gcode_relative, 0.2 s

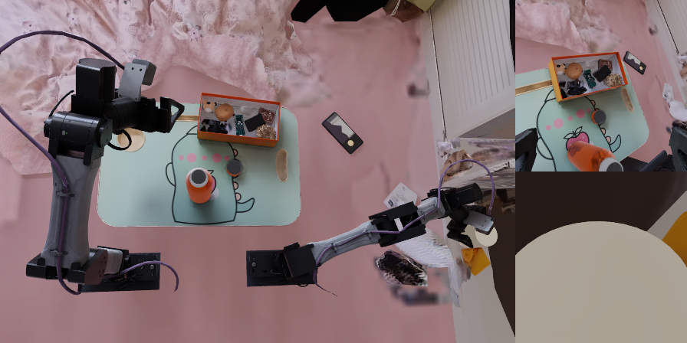R 79 -906 -28, -62 -72 -30, -75 66 -1, 88. L 334 89 389, 45 -58 -68, -35 -82 46, 88. Camera 8 -3 1164, 23 -13 -96, -3 -99 13

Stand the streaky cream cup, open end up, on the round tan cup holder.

T1 G91 G1 X-0.3 Y0.3 Z-0.1 A-0.3 B0.0 C0.0 S89.1
T2 G91 G1 X0.0 Y0.0 Z0.0 A0.0 B0.0 C0.0 S89.6
